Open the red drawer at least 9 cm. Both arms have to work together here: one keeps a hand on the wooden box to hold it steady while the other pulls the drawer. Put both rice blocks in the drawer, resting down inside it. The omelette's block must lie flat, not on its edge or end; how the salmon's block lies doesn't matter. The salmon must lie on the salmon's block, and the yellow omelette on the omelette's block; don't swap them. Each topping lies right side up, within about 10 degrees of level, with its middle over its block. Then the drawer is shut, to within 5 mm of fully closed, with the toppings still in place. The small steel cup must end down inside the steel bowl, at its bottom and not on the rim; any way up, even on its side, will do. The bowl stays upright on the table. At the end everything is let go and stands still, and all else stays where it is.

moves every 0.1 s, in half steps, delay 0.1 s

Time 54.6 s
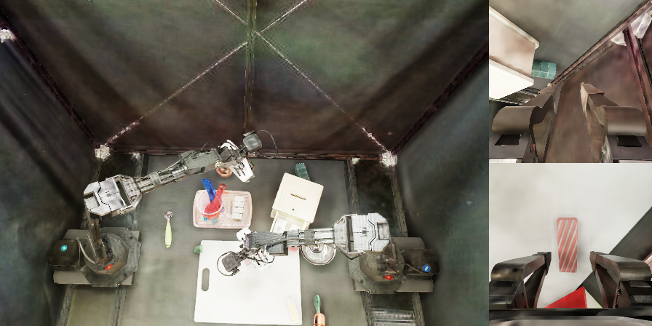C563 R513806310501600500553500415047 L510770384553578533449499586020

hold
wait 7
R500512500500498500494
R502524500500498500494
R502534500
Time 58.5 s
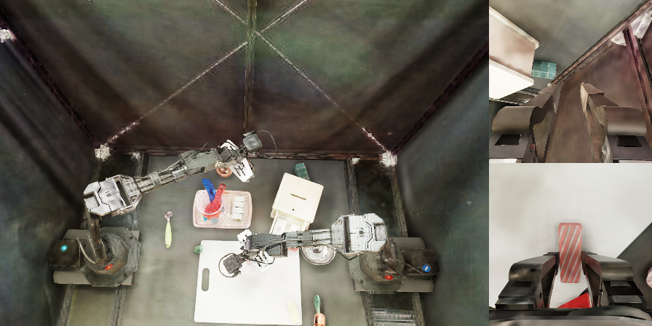C563 R515807309503600500553498415025 L510770384553578533449499586020

R493342506499498506490
R500336510497494505490
R536358531487474495490
R571382552479454486490
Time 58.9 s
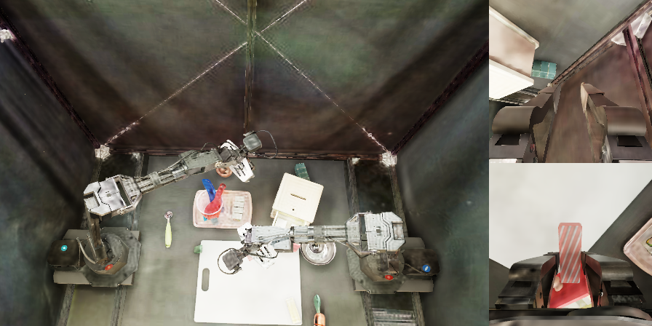C563 R517783310505600497560494421025 L510770384553578533449499586020

R601430574471442480490
R612464579467438479490
R614508571469442478490
R610538563473448479490
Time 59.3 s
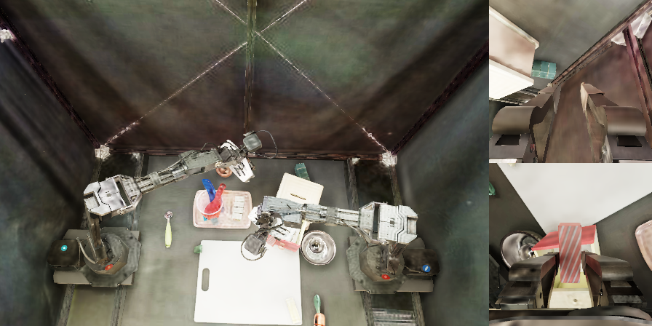C563 R533776322521597485582475448025 L510770384553578533449499586020

R575548541482468485490
R544548523492486492490
R518532508497496497490
R509518502
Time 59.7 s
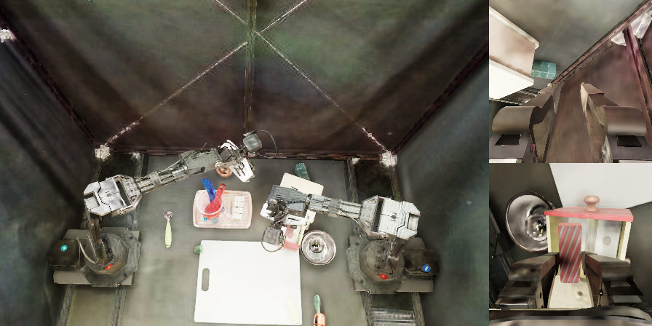C563 R545783328531593481587464467025 L510770384553578533449499586020

R507506503
R505504503
R505504503
R504502501
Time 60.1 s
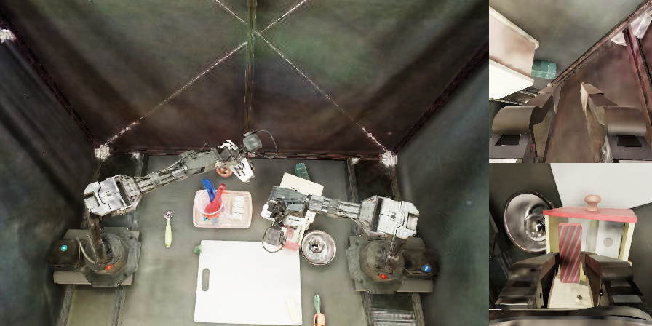C563 R545785328531593481587464468025 L510770384553578533449499586020

hold
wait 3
R500506500
R502516500
R501514504
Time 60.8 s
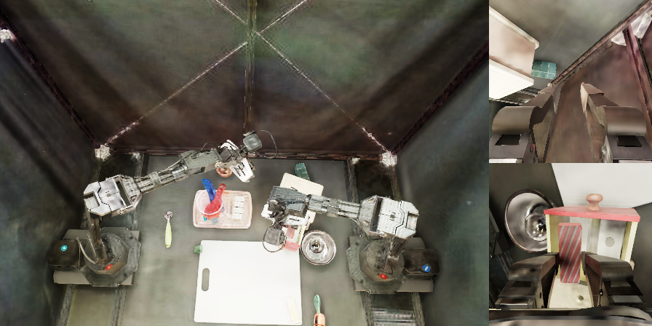C563 R546785329532593480587463468025 L510770384553578533449499586020

R502506510
R503502514
R503502516
R502502510
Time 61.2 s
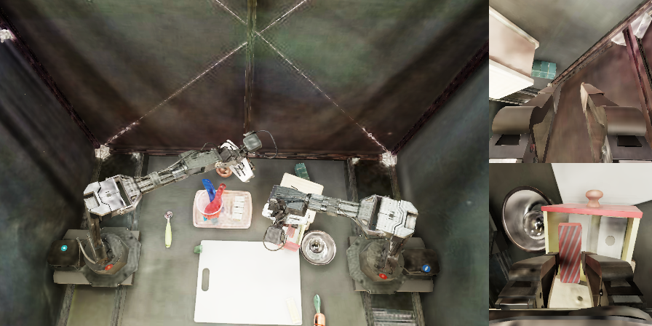C563 R546787330532592480587463468025 L510770384553578533449499586020

R502500508
R502500508
R502500508
R502500508
R502500508
R502500508
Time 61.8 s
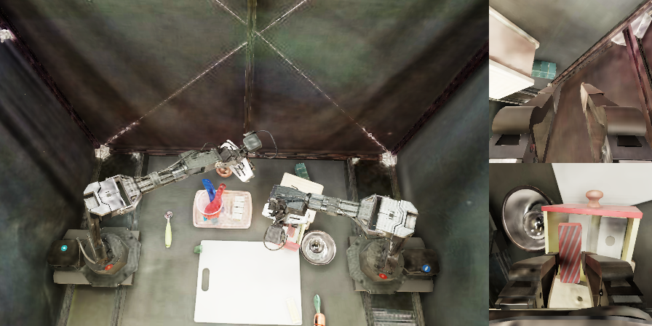C563 R546787330532592479587463469025 L510770384553578533449499586020

R501500504
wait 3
R497500495
R498500492
R498500492504500499490
R498500492508500498490
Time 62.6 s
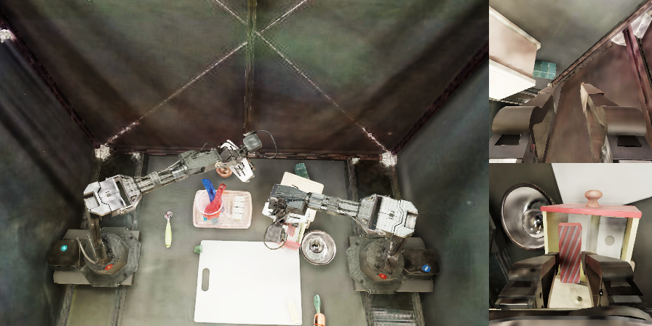C563 R546787331532593480587463468025 L510770384553578533449499586020

R497498495510498498490
R497496495512498497490
R498498492508498498490
R496496493
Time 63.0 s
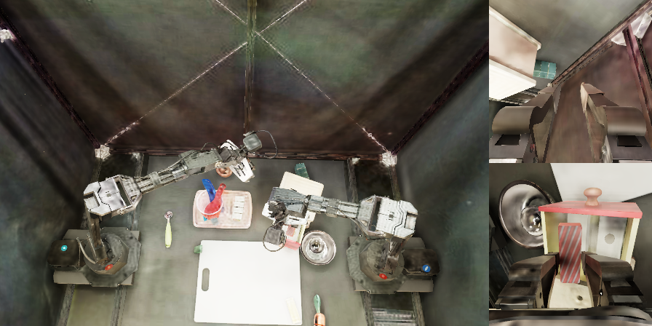C563 R547787331534593485587463466025 L510770384553578533449499586020

R496496493
R496496493
R498496492
R498496492
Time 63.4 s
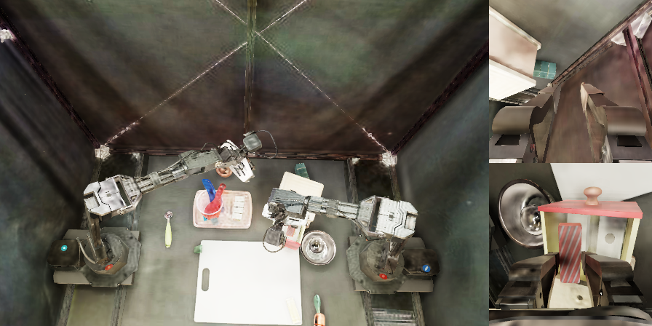C563 R547787331534593486586463466025 L510770384553578533449499586020

R499498494
R497496497
R497496497
hold
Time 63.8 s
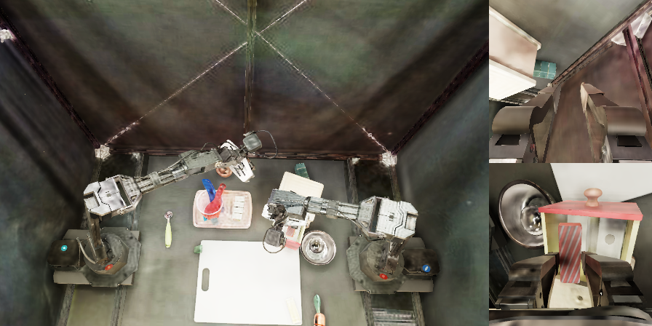C563 R546787331534593486587463466025 L510770384553578533449499586020

hold
hold
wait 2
R500514502
R500528502
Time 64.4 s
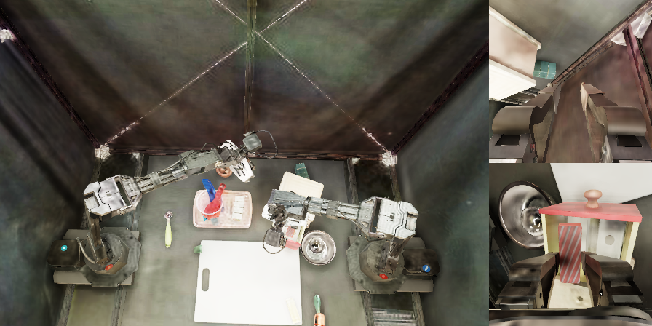C563 R546787330534593486587464466025 L510770384553578533449499586020

R503540503
R507550503
R513554503
R519556504
